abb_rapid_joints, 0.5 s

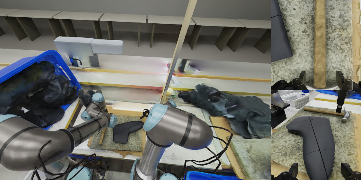R joints 68 -72 120 -100 -55 37, 421 -90 66, -25 72 -65, 94 33 0, 87. L joints 71 -86 130 -134 -90 -18, 429 225 67, 0 0 -100, 1 100 0, 64. Camera -47 -42 986, 68 3 -73, 6 -100 2
T_ROB_R: MoveAbsJ [68.1,-72.5,119.9,-99.7,-54.8,36.7], vmax, fine, tool0;
T_ROB_R: g_MoveTo 87.4;
T_ROB_L: MoveAbsJ [71.2,-86.5,130.4,-134.0,-90.1,-18.1], vmax, fine, tool0;
T_ROB_L: g_MoveTo 64.4;

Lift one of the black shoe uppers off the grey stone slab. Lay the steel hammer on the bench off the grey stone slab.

T_ROB_R: MoveAbsJ [69.3,-71.5,121.5,-102.9,-54.1,38.0], vmax, fine, tool0;
T_ROB_L: MoveAbsJ [71.2,-84.8,131.3,-136.4,-90.1,-18.2], vmax, fine, tool0;
T_ROB_L: g_MoveTo 65.3;
